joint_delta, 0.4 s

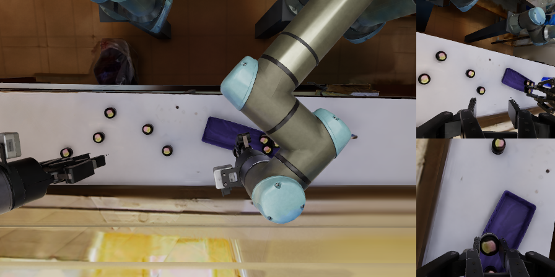R joints -132 -91 81 -87 -94 -141, -455 -69 86, -2 12 -99, 98 17 0, 29. L joints 243 -91 58 -40 -62 -37, -431 248 235, 3 -55 -84, 11 -83 55, 48. Camera -253 1 848, -21 1 -98, 0 -100 -1

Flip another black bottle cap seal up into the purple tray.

R513492538523542515471 L500500500500500500501
